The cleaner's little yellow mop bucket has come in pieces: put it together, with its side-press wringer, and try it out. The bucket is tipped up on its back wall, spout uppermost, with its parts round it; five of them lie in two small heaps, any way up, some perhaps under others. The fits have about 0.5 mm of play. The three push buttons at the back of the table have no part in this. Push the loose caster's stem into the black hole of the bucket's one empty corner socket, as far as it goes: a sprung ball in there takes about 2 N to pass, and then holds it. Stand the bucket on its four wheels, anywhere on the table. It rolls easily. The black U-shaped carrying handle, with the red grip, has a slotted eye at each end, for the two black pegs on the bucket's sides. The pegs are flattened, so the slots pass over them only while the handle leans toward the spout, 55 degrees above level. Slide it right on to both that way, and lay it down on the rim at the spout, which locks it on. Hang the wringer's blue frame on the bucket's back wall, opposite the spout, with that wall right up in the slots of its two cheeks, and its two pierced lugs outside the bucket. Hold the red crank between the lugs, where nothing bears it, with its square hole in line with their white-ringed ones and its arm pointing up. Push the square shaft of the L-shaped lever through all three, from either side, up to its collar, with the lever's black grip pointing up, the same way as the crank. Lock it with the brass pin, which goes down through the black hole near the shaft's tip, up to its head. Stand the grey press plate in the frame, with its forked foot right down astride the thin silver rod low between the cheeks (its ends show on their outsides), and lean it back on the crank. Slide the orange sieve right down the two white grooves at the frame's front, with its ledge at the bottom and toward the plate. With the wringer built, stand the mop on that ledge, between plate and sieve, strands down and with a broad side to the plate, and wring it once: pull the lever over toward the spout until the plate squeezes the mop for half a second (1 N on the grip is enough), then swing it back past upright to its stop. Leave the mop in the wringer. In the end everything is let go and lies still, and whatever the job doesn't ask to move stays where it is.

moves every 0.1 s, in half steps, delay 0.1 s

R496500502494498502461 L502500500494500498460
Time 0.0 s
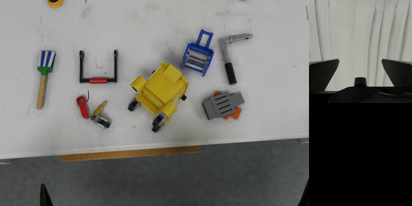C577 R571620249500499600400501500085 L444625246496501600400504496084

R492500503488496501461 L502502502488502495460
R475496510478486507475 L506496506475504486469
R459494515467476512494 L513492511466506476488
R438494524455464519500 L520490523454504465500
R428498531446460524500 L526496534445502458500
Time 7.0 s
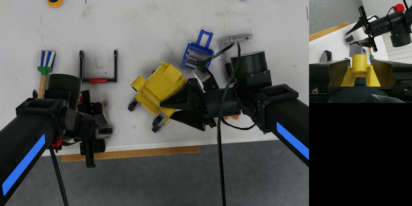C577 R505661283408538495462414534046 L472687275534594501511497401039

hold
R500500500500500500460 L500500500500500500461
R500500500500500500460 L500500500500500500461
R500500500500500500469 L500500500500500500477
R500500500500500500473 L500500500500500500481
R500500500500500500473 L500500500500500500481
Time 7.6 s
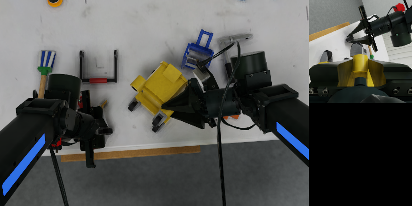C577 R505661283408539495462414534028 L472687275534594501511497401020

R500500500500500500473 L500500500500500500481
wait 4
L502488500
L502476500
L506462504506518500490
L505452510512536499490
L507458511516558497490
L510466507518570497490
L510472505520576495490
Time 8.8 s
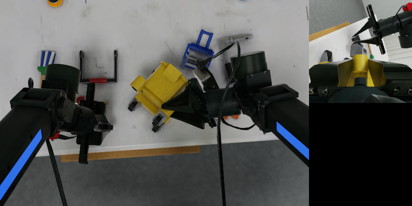C577 R505661283408539495462414534028 L473679276535594499487504401020

L510478503522578493490
L510478503523578492490
L510478505525578492490
L510478505525576490490
L510478505525576490490
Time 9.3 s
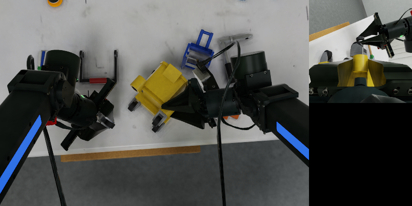C577 R505661283408539495462414534028 L474674278538592493431523431020

L512478505527576488490
L512478505527576486490
L512478505527576486490
L512478503527576484490
L514476505529576482490
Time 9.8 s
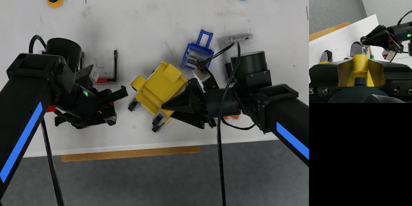C577 R505661283408539495462414534028 L476670280541591489410538479020

L514476505529576482490
L516474505529574480490
L518474505530574478490
L520476507525564480490
L521480509523556482490
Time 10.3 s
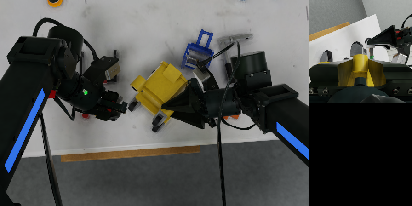C577 R505661283408539495462414534028 L478666282544588484421547538020

L525484514515536485490
L527490518507518488490
L519492511503508492490
L512494503500504494490
L506492500
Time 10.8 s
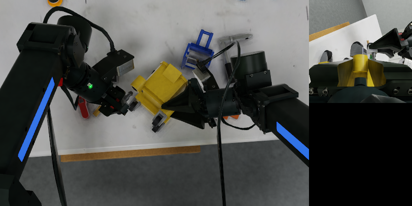C577 R505661283408539495462414534028 L482665285546587481433548557020

L506494500
L506494500
L506494502
L506494502
L504496500
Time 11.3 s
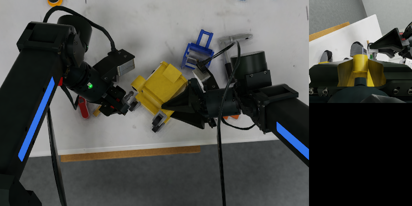C577 R505661283408539495462414534028 L482664285547586481434548558020

hold
hold
hold
L504500504
L505500510500502496490
L511500515
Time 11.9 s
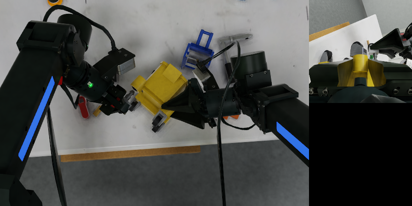C577 R505661283408539495462414534028 L483664286548586481435549558020

L515500517
L517498517
L519498515
L519498517502498498490
L519498517
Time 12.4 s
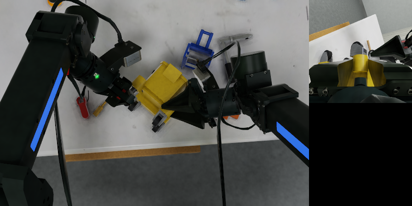C577 R505661283408539495462414534028 L486664290549585481436550559020

L515496513
L515496511502500496490
L513494511504500494490
L513494511504500494490
L515494511504500494490
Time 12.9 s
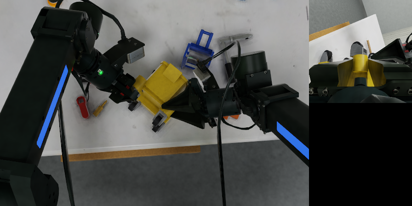C577 R505661283408539496462414534028 L488664292549585481436550559020

L513494511504500494490
L508496505502498496490
L502498500500498498490
L500498498498498500490
hold
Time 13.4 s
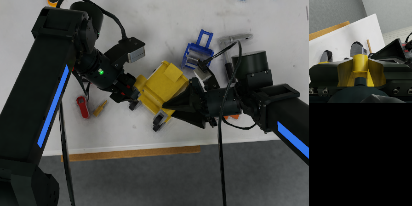C577 R506661283408539496462414534028 L488664292550585481437550559020

hold
hold
hold
L500500500500500500516
L500500500500500500516
L500500500502500500512
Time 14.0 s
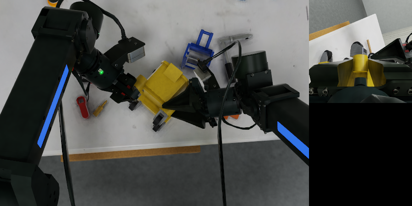C577 R506661283408539496462414534028 L488664292550585481436551558027

hold
hold
hold
hold
hold
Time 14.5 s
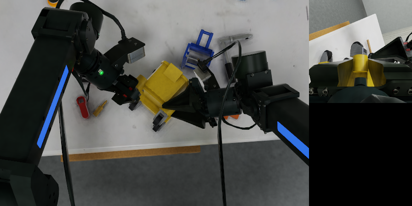C577 R506661283408539496462414534028 L488664292550585481436550558034

hold
hold
hold
R498490498 L492490503
R500482498 L488482505
R500466496508498499490 L462466503503492508500
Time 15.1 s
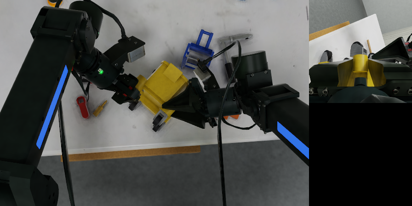C577 R505661283408539496462414534028 L488662292550585482436550559034

R502450496518494499490 L438458498507484517500
R504450496538488499490 L415452484518466529500
R504452498554484500490 L404456473526452536500
R504462498560480498490 L400472461532444536500
R504468498562480498490 L401486451534440532500
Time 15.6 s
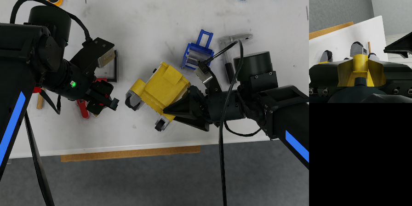C577 R506656280412547497454413518028 L472652286535594501417530547034

R506472498562478496490 L404500439536440528500
R506474502564478496490 L408506434540438527500
R506478504564476496490 L422512441537444521500
R504482504564476496490 L435512452533452514500
R504488504565476494490 L456508473523466510500
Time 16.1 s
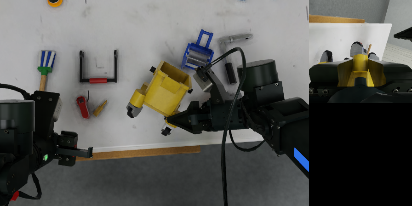C577 R509656277416554503446419477028 L452653266507594534401503510034

R506490506565474494490 L469502488518476505500
R505494508563474492490 L482496503512488503500
R505498510563474492490 L488494505508494503500
R505502510563474492490 L493496508504496502500
R505504510565472492490 L493496508
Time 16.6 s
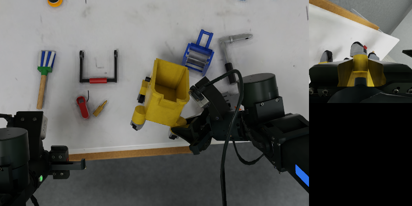C577 R511661274422562509446440441028 L447654262500591542400500499034

R505506510563472490490 L493496508
R505508510563470490490 L493496508
R505510510563470490490 L496496506
R505510510561470490490 L498498504
R503510512555474492490
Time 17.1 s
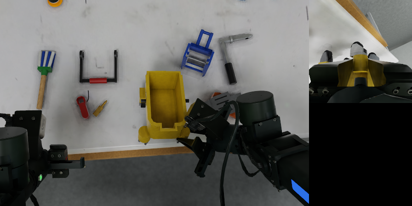C577 R515670271428567517456474414028 L447654262499590543400500497034

R501510512549478493490
R497504516534484498490
R493498520524490504490
R491486521518494507490
R491480519514496507490
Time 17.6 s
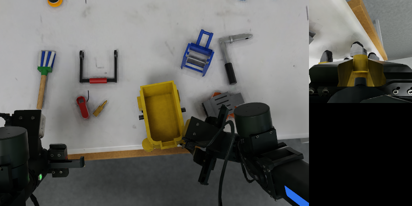C577 R517677270431569522465496406028 L447654263498590543400499497034

R491476517512496507490
R491476515512498507490
R493476516511498509490
R493476518511498509490
R493478514509498509490
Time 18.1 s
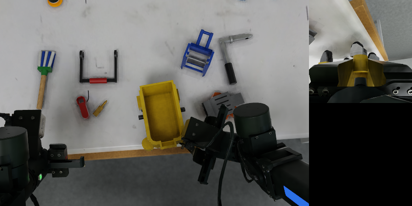C577 R516677271431568524465498406028 L447654263498590543400499497034

R492484505506496506490
R494490502
R498494502
hold
hold
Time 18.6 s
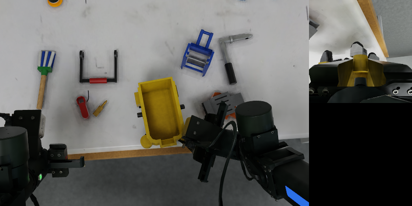C577 R515675272429566525467499406028 L447654263498590543400499497034

hold
hold
R502512500
R504520502
R504520502
R502518500
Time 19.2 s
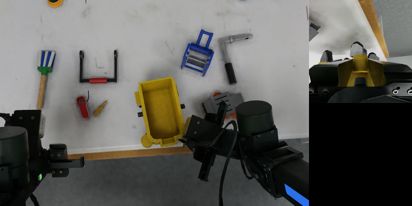C577 R516676272428565525467499406028 L447654263498590543400499497034

R502516502
R502518500
R502518498
R500518498
R500518498
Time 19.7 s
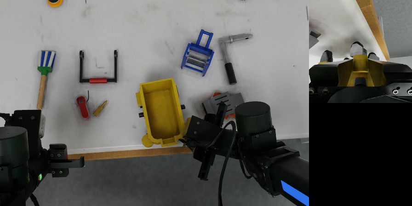C577 R516679273428565525467500406028 L447654263498590543400499497034

R500512498
R500508496
R502506496
R502506498
R502508496
R500508496
R502506498
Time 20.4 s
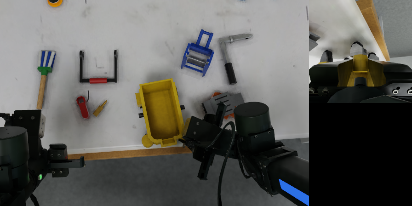C577 R516680273428565525467500406028 L447654263498590543400499497034

R502504498
R502504498
R502504498
R502504498
hold
R502504498
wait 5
R500502498500500498518
R502502498500500498518
R502502498500500498515
R502504498
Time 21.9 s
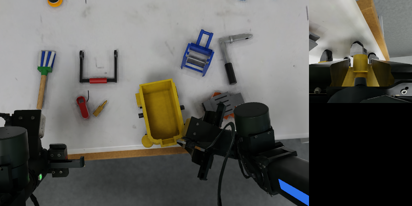C577 R516680273428564525468501405044 L447654263498590543400499497034

hold
hold
hold
hold
hold
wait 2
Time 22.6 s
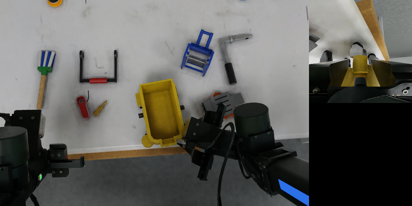C577 R516681273428565525468501405045 L447654263498590543400499497034

R512498497 L502500506500506500492
R522498493 L505502512500514502492
R548486499494514496500 L512506531502530502500
R566474504488524493500 L519508545502546502500
R583464514481542487500 L528510564506564504500
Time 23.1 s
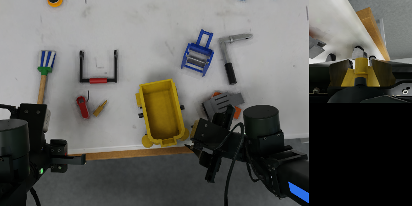C577 R524678272432568528461499408045 L448655268503590543401498512027

R593464516473556482500 L533514574510576507500
R598462511471566482500 L533520578514580507500
R598460505471568482500 L531524576516582505500
R599456495473570484500 L529530574520582505500
R601454487475572484500 L529532572524580506500
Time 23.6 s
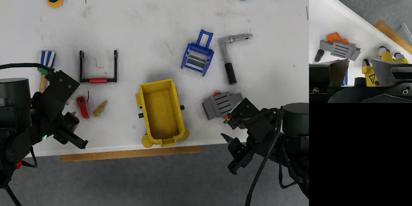C577 R544669275457581540425493434045 L454660286523587543421491561027

R602450477481572485500 L527536568528578504500
R602448469483572485500 L528540566532578504500
R588454466487564487500 L526546560536578504500
R577460465489556489500 L524550556538576503500
R552470475495540492500 L521550546536566500500
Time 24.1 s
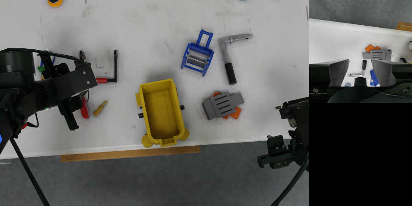C577 R567658268490590542402498482045 L460670303545579542469470590027

R537478486498528494500 L520548535532556500500
R518486497500514498500 L519540517520536499500
R510490503502508498500 L516532505510520499500
R504492506 L510518499502508496500
R504492506 L508508495500504496500
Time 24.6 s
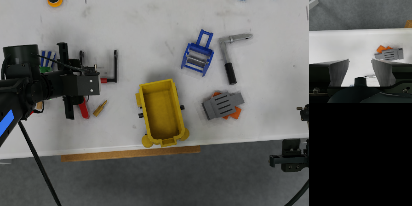C577 R572655265499591540400500497045 L463679310555573541497453588027

R504492506 L509504493498504494500
R504492506 L509504491498504496500
R504494506 L509504491496504496500
R502496504 L507506490496502496500
L507506492
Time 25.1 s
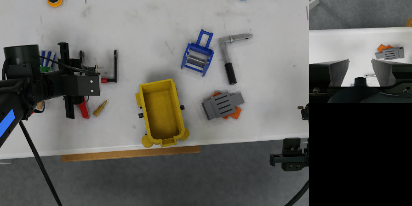C577 R572655266500591541400501498045 L463679311556572541498452588027

L504504494
L502504496
hold
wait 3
L504510500
L506518500
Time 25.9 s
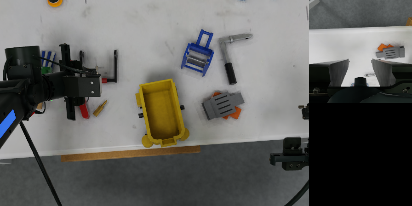C577 R572654266500591542400501498045 L464680310557572540498453588027

L506520502500502500500
L502510504
L502508506
L501508508
L501510508
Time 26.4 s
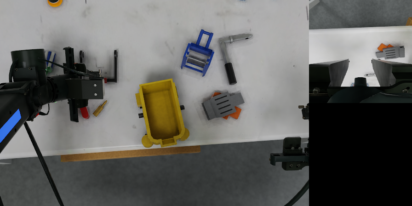C577 R572654266500591542400501498045 L465684309558572538498454589027

L503510508
L501506508
L499502508
L497498508
L498498506
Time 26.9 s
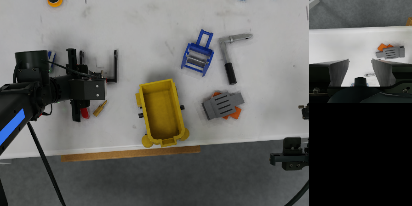C577 R572654266500591542400501498045 L466687310558572538499454589027

L498498504
L498498506
L498498504
hold
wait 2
L498500500500498500473
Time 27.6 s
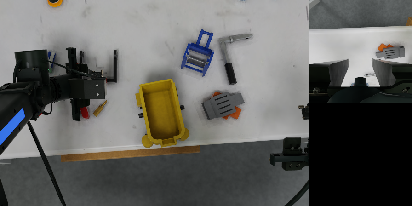C577 R572654266500591542400501498045 L466686310558571539499453588027

L498500500500498500473
L498500500500500500488
L500500500498500500488
L500500498498500500488
hold
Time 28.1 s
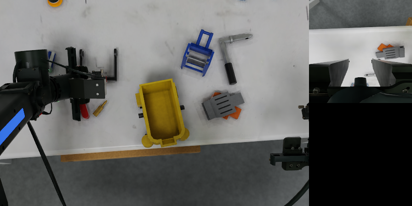C577 R572654266500591542400501498045 L466686310558571539498453588013

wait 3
L498490500
L498478502
L502446502
L506416504500500498490
L533394490486500493490
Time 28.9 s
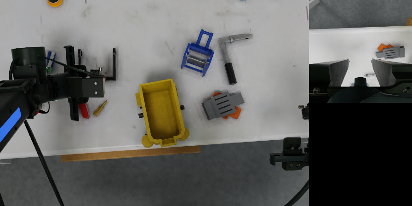C577 R572654266500591542400501498045 L465681310558572538498455589013

L560390472471500486490
L584398450457498483490
L591406436451496481490
L589414424445496482490
L588418418443496484490
